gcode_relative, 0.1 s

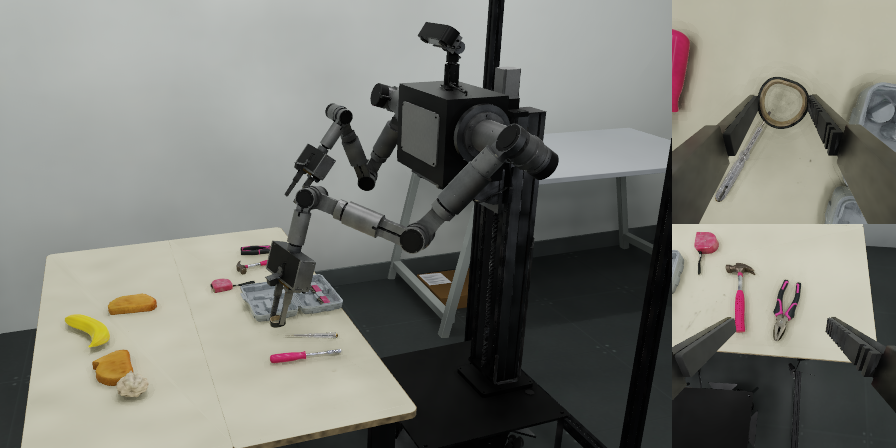R 340 -398 183, 61 4 -79, 6 -100 0, 75. L 545 160 56, 27 6 -96, 18 -98 -1, 41. Camera 939 1679 872, -32 -88 -34, -94 34 0

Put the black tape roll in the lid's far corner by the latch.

T1 G91 G1 X0.0 Y0.0 Z0.0 A0.0 B0.0 C0.0 S75.9
T2 G91 G1 X1.6 Y-18.6 Z0.1 A-0.2 B-0.2 C-7.2 S27.7
